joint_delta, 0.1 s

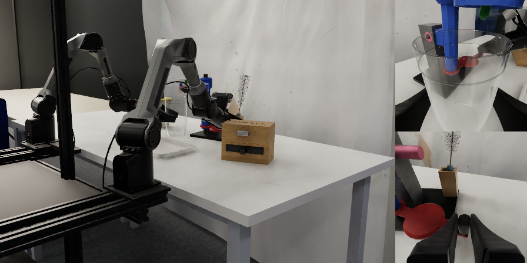R joints 15 127 -69 7 -30 -3, 537 -94 71, 87 28 -40, 30 -95 -2, 17. L joints -10 120 -45 43 -62 -15, 433 117 87, 70 -67 -24, -70 -71 -2, 85. Camera -523 -1103 349, 65 73 -20, 75 -66 0

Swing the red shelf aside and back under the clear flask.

R501501501503502496483 L456510473461524498460
